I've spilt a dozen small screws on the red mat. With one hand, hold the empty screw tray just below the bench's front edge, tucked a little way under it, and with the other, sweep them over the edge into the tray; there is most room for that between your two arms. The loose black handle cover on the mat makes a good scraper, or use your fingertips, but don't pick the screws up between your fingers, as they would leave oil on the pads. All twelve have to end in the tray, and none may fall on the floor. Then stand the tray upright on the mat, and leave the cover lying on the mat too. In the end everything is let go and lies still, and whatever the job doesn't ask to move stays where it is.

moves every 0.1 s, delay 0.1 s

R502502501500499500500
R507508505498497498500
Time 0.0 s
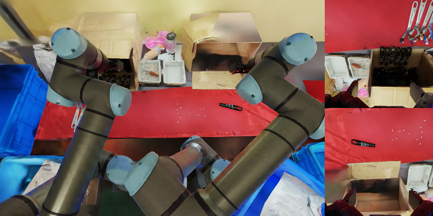C561 R586643369504587550400500507088 L444644377502587550400500503088

R515517510497493496500
R522527516494489494500
R528536519493485493500
R532546523491481492500
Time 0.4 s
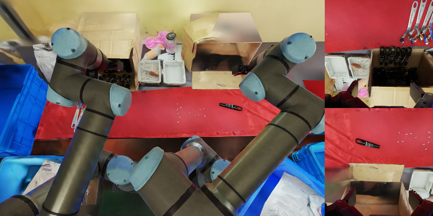C561 R592650373504589546400506498088 L444644377502587550400500503088

R534555523491478492500
R535563524490476491500
R534570523489474491500
R531576521488472491500
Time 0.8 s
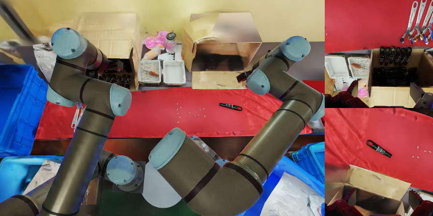C561 R604670381502593535406514469088 L444644377502587550400500503088

R527581518488471492500
R523583514488470493500
R519584510489470494500
R514582505489470495500
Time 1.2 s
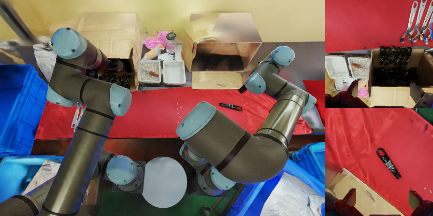C561 R614699387501598521425515435088 L444644377502587550400500503088

R510578501490472496500
R506573498490473497500
R503566496491476498500
R500557494492479499500
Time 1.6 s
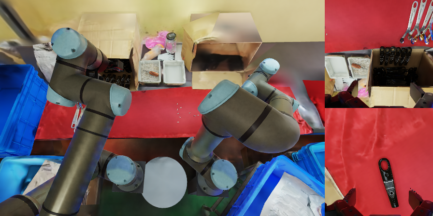C561 R618727388500600509453508412088 L444644377502587550400500503088

R499546493493483499500
R499534494495487499500
R499521496497492499500
R500510498499496500500
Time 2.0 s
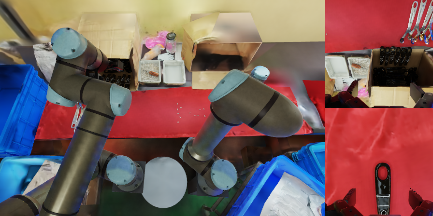C561 R618742386500600501472501404088 L444644377502587550400500503088

R500503499
hold
hold
hold
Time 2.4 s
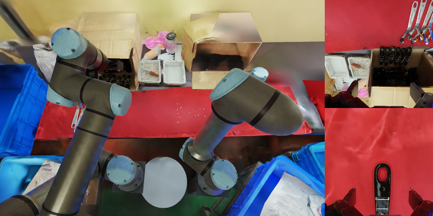C561 R618744385500600500474500403088 L444644377502587550400500503088

L501501501
L505502506499498498500
L510505513499495496500
L516508520498493493500
L522510525498491491500
L527514530496489489500
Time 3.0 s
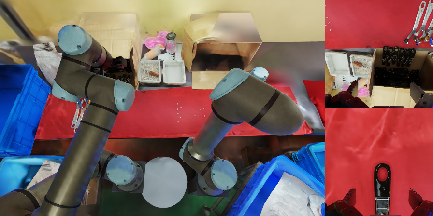C561 R618744385500600500474500403088 L448646381504588548400506497088

L532517535495486488500
L536522539494485487500
L540526541494483486500
L543530543493481485500
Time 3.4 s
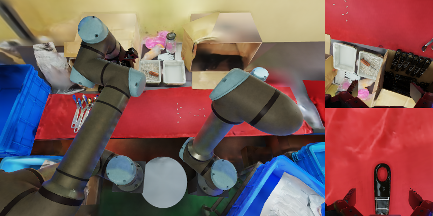C561 R618744385500600500474500403088 L460653394509590543404520479088

L547534543492480484500
L549539543490479484500
L551544541490478485500
L552548539489477485500
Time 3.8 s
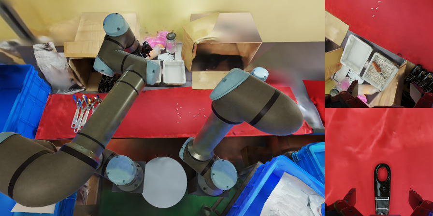C561 R618744385500600500474500403088 L477666409517592536418533453088

L553551536488477486500
L552554533487477486500
L552556529487477487500
L550558525487478488500
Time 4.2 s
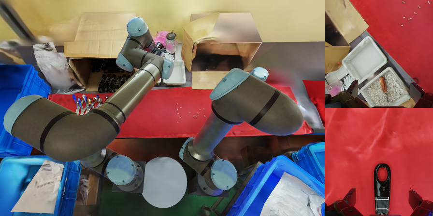C561 R618744385500600500474500403088 L496685421523593527443535426088

L548558521487479490500
L545558517487479491500
L541556513487480492500
L537553510488481492500
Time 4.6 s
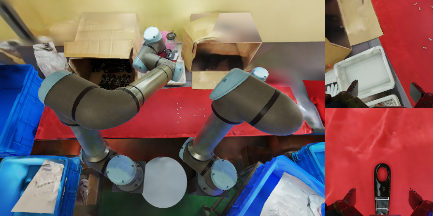C561 R618744385500600500474500403088 L514706427529594518469527409088

L533549507489483494500
L529544505490485495500
L525538503491488496500
L519531502493490496500
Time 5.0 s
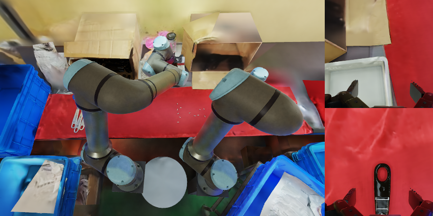C561 R618744385500600500474500403088 L525724429532594511491515401088

L514523500495492498500
L509514500497495499500
L505507500
L502502501
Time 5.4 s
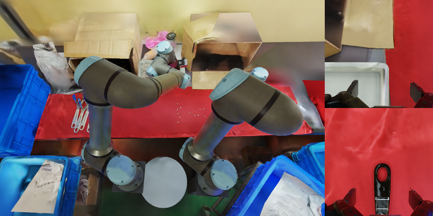C561 R618744385500600500474500403088 L530731429534594508500509400088

hold
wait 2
L503500500500498500500
L511500501500492500500
L520500501500485501500
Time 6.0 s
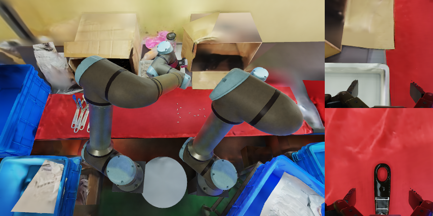C561 R618744385500600500474500403088 L531731430534594509502509400088

L526501501500481500500
L525501500500481500500
L518501500500486499500
L508501499500493500500
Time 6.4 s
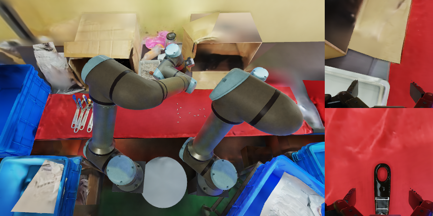C561 R618744385500600500474500403088 L540731430531594516524509403088

hold
hold
hold
hold
R503501499500500500489 L495501499500504500500
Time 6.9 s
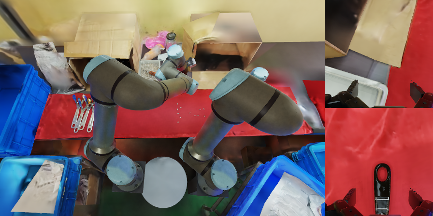C561 R618744385500600500474500403088 L541731430531594517527509404088

R506502498500500500489 L490502498500508500500
R508503498500500500480 L485502498500511500500
R508503498500500500490 L485502498500511500500
R509503498500500500480 L485501498500510500500
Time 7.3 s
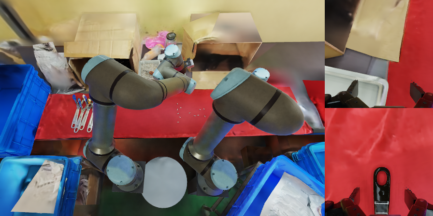C561 R620745384500600500474500403071 L538732429532594514518509402088

R509503498500500500489 L485501497500510500500
R508503499500500500482 L485501497500510500500
R507503499500500500493 L486501498500510500500
R505503500500500500493 L490505499500507500482
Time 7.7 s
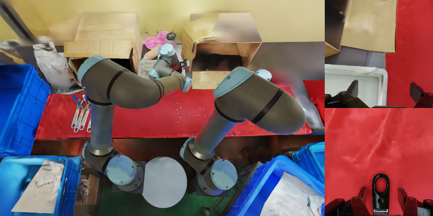C561 R623746383500600500474500403052 L532733428534594510505509400088

R503503500 L494509500500504500482
R501503501 L498514500500501500464
R501503501 L498515500500500500479
R501502500 L499515500500500500465
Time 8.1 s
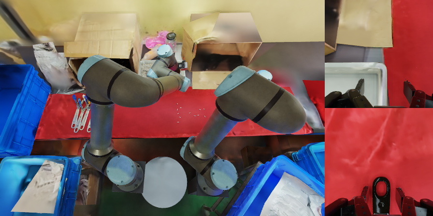C561 R623747383500600500474499403049 L531737428534594508499509400062

L499514500500500500480
R500500500500500499460 L499509500500500500460
R500500501501500499460 L499504500500500500464
R500499501500500500460 L499500500500500500466
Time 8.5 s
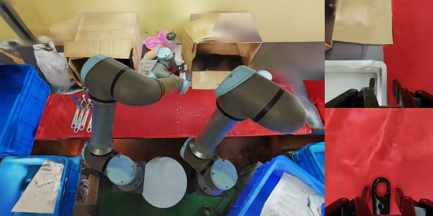C561 R624748383500600500474500403040 L531741428534594508499509400026

R500499500500500500468 L499500500500500500482
R500499500500500500468 L499500500499500500495
R500500500501500500468 L499500500500500500495
L499500500500500500495
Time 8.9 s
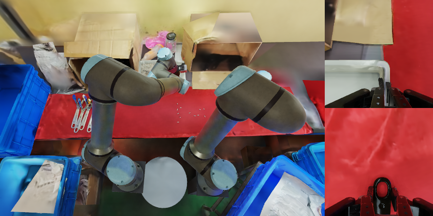C561 R624748383500600500474500403033 L530741428534594508499509400005

hold
hold
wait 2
R497491498 L500491496
R493482497 L500482492
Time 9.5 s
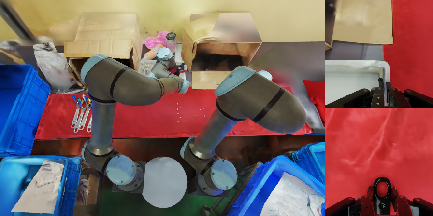C561 R623747383500600500474500403033 L530741428534594508499509400005

R479473490500508499490 L499472477
R468472484500516499490 L499470465
R460470479500523499490 L498468455
R460470479500523499490 L499468455
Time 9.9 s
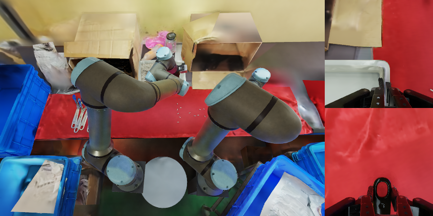C561 R615738380501600500462501407032 L529732419534594508499509400005

R460470479500523499490 L498468455500504500495
R460471479500523499490 L498469455500508500495
R467476483500523499490 L499474462500515499495
R472481486500523499490 L499478469500519499495
